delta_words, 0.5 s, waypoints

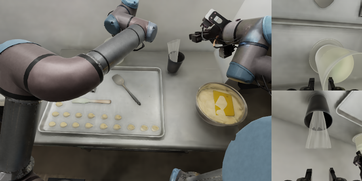R 267 433 565, -38 59 71, -89 -1 -46, 30. L -92 619 731, -22 95 22, -97 -22 -1, 25. Camera 752, -1 85 53, 100 1 0

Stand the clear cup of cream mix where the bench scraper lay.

R right 0 L left 3 down 12 away 3 tipaway 0 close 18
